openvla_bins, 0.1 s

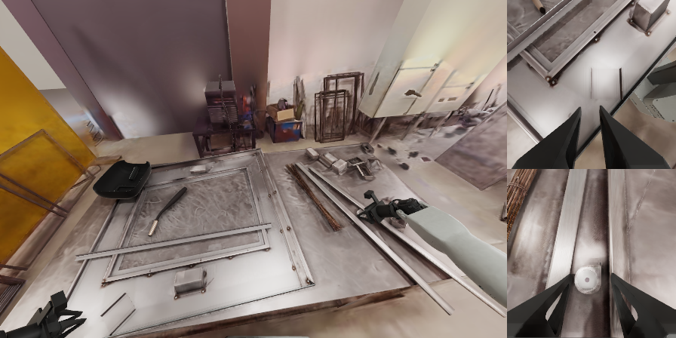R 565 225 824, -28 31 91, 84 -38 39, 63. L -538 461 494, 32 34 88, 81 39 -44, 28. Base. Camera 750, -1 -74 -67

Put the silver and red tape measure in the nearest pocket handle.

128 127 128 128 128 128 175 128 128 128 128 128 128 79 128 128 128
